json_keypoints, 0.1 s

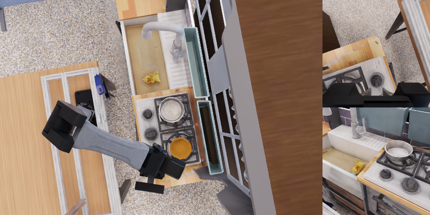R 244 -194 54, -12 -31 -94, -94 33 2, 28. Camera 291 -72 962, 1 5 -100, 98 -17 0
{"arm": {"points": [258.4, -156.9, 166.9, 266.1, -202.0, 53.4, 221.1, -186.4, 54.2]}}

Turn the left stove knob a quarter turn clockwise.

{"arm": {"points": [258.8, -157.4, 158.7, 265.8, -202.7, 45.3, 220.9, -187.0, 46.3]}}
